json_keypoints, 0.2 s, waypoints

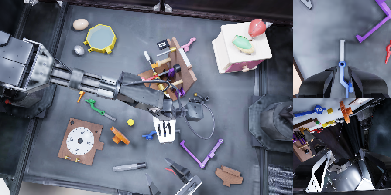R -200 -52 138, 66 72 -21, -64 68 35, 66. L -70 -71 60, -18 -26 -95, -95 -18 23, 18. Camera -128 -18 718, 23 4 -97, 13 -99 -1
{"right": {"points": [-278.9, -139.3, 163.1, -172.5, -81.9, 122.4, -227.6, -22.9, 153.0]}, "left": {"points": [-48.2, -40.3, 173.5, -88.4, -74.7, 64.2, -51.9, -67.7, 55.2]}}

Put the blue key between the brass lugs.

{"right": {"points": [-279.1, -139.3, 163.1, -172.3, -82.4, 122.3, -228.1, -22.6, 153.0]}, "left": {"points": [-49.8, -46.0, 172.3, -88.7, -82.3, 63.0, -51.8, -75.6, 54.4]}}
